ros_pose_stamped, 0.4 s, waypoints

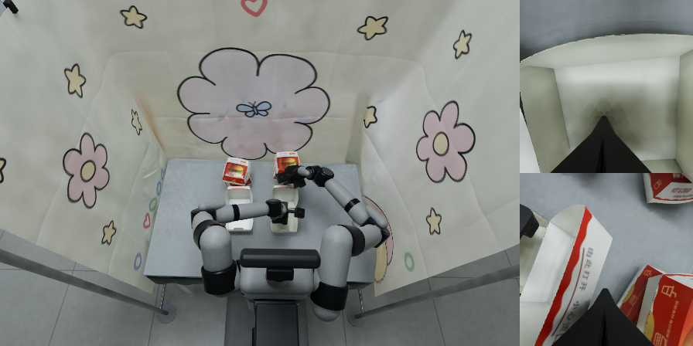R 483 -68 124, 3 48 -88, 92 33 21, 0. L 350 -58 15, 3 -20 -98, -99 10 -6, 0. Camera -169 44 1326, 51 1 -86, 2 -100 0
right_pose: {position: {x: 0.4826, y: -0.0684, z: 0.1235}, orientation: {x: -0.538, y: -0.805, z: -0.216, w: 0.125}}
right_gripper: {position: 0.0000}
left_pose: {position: {x: 0.3502, y: -0.0582, z: 0.0151}, orientation: {x: 0.664, y: -0.741, z: 0.086, w: 0.054}}
left_gripper: {position: 0.0000}

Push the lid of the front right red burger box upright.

right_pose: {position: {x: 0.4699, y: -0.0683, z: 0.1306}, orientation: {x: -0.539, y: -0.805, z: -0.216, w: 0.123}}
left_pose: {position: {x: 0.3501, y: -0.0582, z: 0.0152}, orientation: {x: 0.664, y: -0.741, z: 0.087, w: 0.054}}
